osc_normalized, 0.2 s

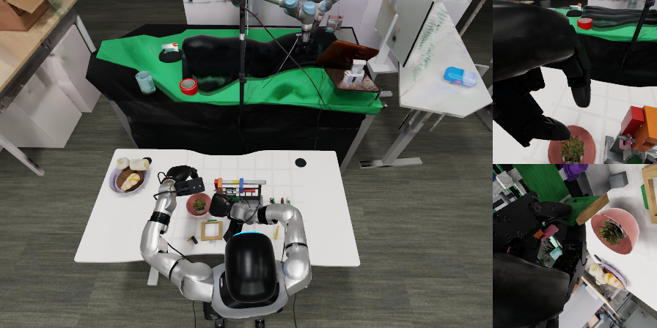R 335 84 136, 51 -8 -86, 11 99 -3, 5, tips -8 82 124, 3 96 123, -44 50 62. L 384 182 239, -6 -38 -92, -92 37 -10, 31, tips -15 -67 126, -15 -108 125, -52 -47 58. Camera -146 11 1138, 57 -3 -82, -7 -100 -1

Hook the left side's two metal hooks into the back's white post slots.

[0.002, -0.003, -0.002, 0.000, 0.000, 0.000, 1.00, 0.000, 0.000, 0.000, 0.000, 0.000, 0.000, 0.000, 0.000, 0.000, 0.000, 0.000, 0.000, 0.000, 0.000, 0.000, 0.32, 0.000, 0.000, 0.000, 0.000, 0.000, 0.000, 0.000, 0.000, 0.000]
